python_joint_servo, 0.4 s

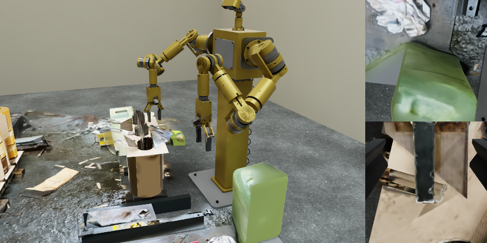R joints -45 62 50 -93 49 112 -45, 388 -261 444, 0 1 -100, 99 16 0, 60. L joints 37 53 -62 -111 -70 135 -66, 359 476 558, -2 1 -100, 1 -100 -1, 91. Camera 896 1678 1161, -32 -88 -34, -94 34 0
right.servo_j([-0.783, 1.083, 0.879, -1.628, 0.857, 1.960, -0.781])
right.gripper.move(0.060)
left.servo_j([0.641, 0.931, -1.085, -1.929, -1.217, 2.351, -1.145])
left.gripper.move(0.091)

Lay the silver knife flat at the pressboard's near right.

right.servo_j([-0.839, 1.085, 0.859, -1.589, 0.807, 1.882, -0.792])
right.gripper.move(0.043)
left.servo_j([0.643, 0.934, -1.083, -1.931, -1.216, 2.350, -1.150])
